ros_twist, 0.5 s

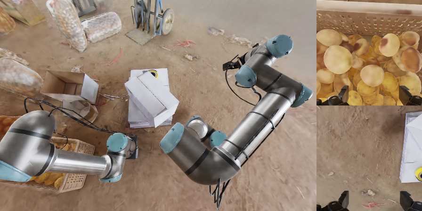R 375 -374 717, 47 0 -88, 1 100 1, 87. L -63 879 282, 0 9 -100, -3 -100 -9, 87. Camera -157 46 1299, 45 1 -89, 0 -100 -2

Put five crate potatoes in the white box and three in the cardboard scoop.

right_twist: {linear: {x: 0.000, y: 0.000, z: 0.000}, angular: {x: 0.00, y: 0.00, z: 0.00}}
right_gripper: {position: 0.087}
left_twist: {linear: {x: 0.000, y: 0.005, z: -0.053}, angular: {x: 0.00, y: 0.00, z: 0.00}}
left_gripper: {position: 0.087}
